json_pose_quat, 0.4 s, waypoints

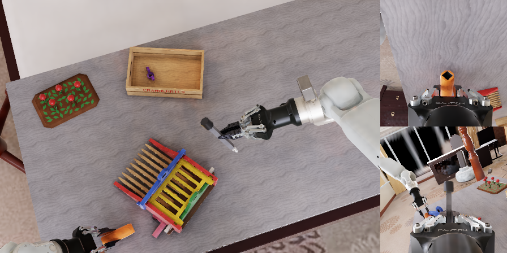R 517 -154 284, 2 96 -27, 91 -13 -39, 12. L 370 163 114, 15 -68 -72, 98 21 0, 27. Camera 164 15 1458, 32 -8 -95, -25 -97 0
{"right": {"position": [0.517, -0.154, 0.284], "rotation": [0.504, -0.673, -0.428, -0.331], "gripper": 0.012}, "left": {"position": [0.370, 0.163, 0.114], "rotation": [0.293, 0.582, 0.721, -0.237], "gripper": 0.027}}

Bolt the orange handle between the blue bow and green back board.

{"right": {"position": [0.525, -0.130, 0.291], "rotation": [0.520, -0.668, -0.409, -0.341], "gripper": 0.000}, "left": {"position": [0.369, 0.163, 0.114], "gripper": 0.000}}
